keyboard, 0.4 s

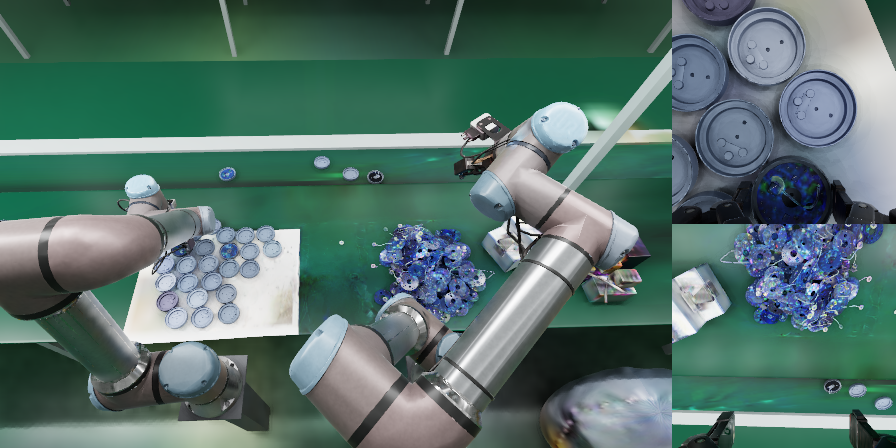R 346 629 579, 1 87 50, -100 3 -3, 88. L -504 1040 613, 0 100 -1, -94 0 34, 64. Camera 1062, 1 83 56, 100 -1 0

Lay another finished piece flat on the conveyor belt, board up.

L> r6 w1 x15
